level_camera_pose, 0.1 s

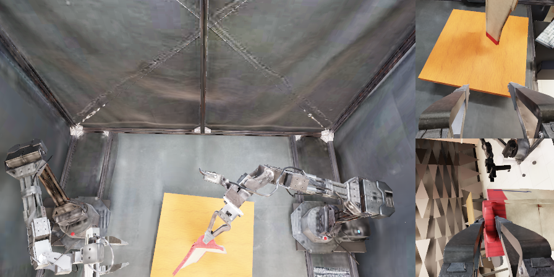R 14 766 104, -68 28 -67, 13 96 27, 11. L -229 944 80, 80 58 13, 15 1 -99, 50. Camera 1243, 2 90 44, 100 -2 0
R504692276432528433513596527011 L443736270580558513515501401050

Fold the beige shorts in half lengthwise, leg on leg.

R504692276432528433513596527000
